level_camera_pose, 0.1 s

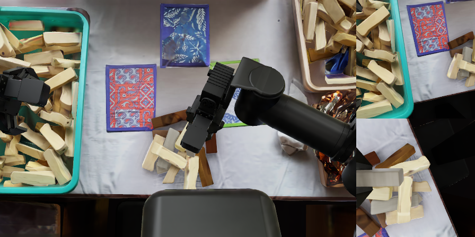R 53 1028 155, -15 93 -33, -91 1 42, 23. L -333 909 199, 25 97 -5, -18 0 -98, 107. Camera 1171, 0 98 19, 100 0 0
R513757289485593467409501542023 L417727300525597495482500402107

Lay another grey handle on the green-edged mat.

R513750289485593468409500542000
